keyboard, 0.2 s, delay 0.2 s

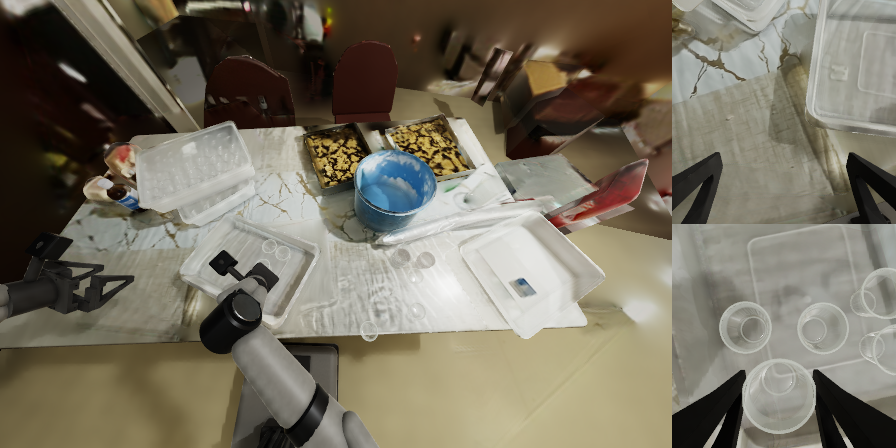R -230 530 91, -37 89 28, 61 0 79, 46. L -529 434 94, 16 85 51, 96 0 -28, 89. Base. Camera 621, -2 89 45, 100 2 0

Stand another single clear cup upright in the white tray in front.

R> d1 f16 x1
